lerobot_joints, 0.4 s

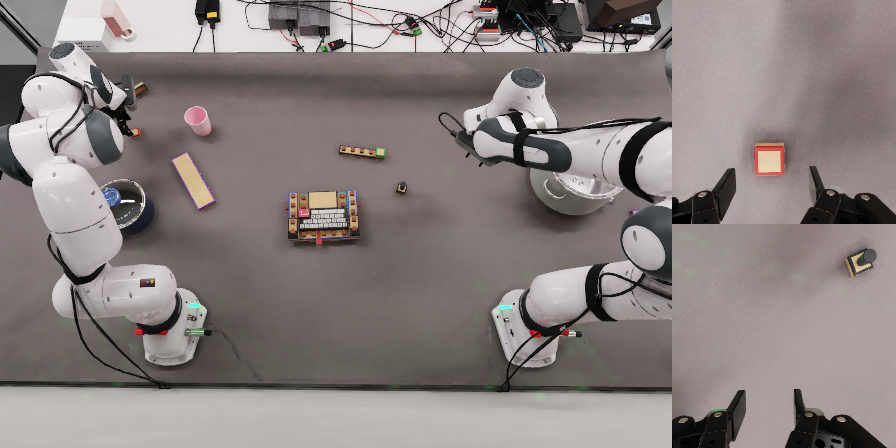R joints 3 -6 15 -142 2 135 -120, 436 -379 173, 0 0 -100, 67 74 0, 44. L joints 6 38 16 -99 -14 135 102, 626 765 59, 0 0 -100, -95 -30 0, 65. Camera -154 26 1214, 34 1 -94, 1 -100 -1
{"right_j1.pos": 3.1, "right_j2.pos": -6.5, "right_j3.pos": 15.2, "right_j4.pos": -142.1, "right_j5.pos": 1.5, "right_j6.pos": 135.4, "right_j7.pos": -119.6, "right_grip.pos": 50, "left_j1.pos": 6.2, "left_j2.pos": 37.5, "left_j3.pos": 16.5, "left_j4.pos": -98.8, "left_j5.pos": -13.8, "left_j6.pos": 134.9, "left_j7.pos": 101.7, "left_grip.pos": 73}

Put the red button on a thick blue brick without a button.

{"right_j1.pos": 3.1, "right_j2.pos": -6.5, "right_j3.pos": 15.2, "right_j4.pos": -142.1, "right_j5.pos": 1.5, "right_j6.pos": 135.4, "right_j7.pos": -119.6, "right_grip.pos": 49, "left_j1.pos": 6.9, "left_j2.pos": 38.5, "left_j3.pos": 16.1, "left_j4.pos": -97.4, "left_j5.pos": -14.0, "left_j6.pos": 134.2, "left_j7.pos": 102.4, "left_grip.pos": 73}
